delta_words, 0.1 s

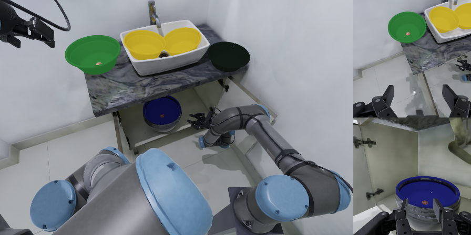R 120 1072 757, -89 17 42, 43 0 90, 49. L -383 318 468, -3 87 49, 100 1 4, 88. Camera 1555, 2 82 58, 100 -3 0

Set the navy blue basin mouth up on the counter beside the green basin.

R left 86 down 17 away 25 tipnear 3 cw 2 tipright 5 close 1
